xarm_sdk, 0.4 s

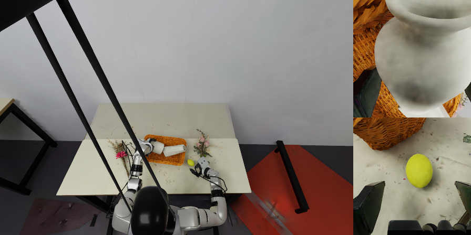R 319 -220 44, 62 54 -57, 64 -77 -2, 81. L 431 59 98, 59 -20 -78, 68 -39 62, 77. Camera -95 -66 1014, 64 -3 -76, -2 -100 2
right.set_servo_cartesian([318.8, -219.6, 44.3, -177.9, -55.1, 38.3])
right.set_gripper_position(838)
left.set_servo_cartesian([430.8, 59.1, 98.2, 141.8, -5.5, 64.3])
left.set_gripper_position(799)

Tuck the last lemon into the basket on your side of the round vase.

right.set_servo_cartesian([339.7, -202.8, 23.9, -177.9, -55.2, 38.2])
right.set_gripper_position(618)
left.set_servo_cartesian([430.8, 60.5, 86.0, 143.1, -5.3, 65.0])
left.set_gripper_position(665)
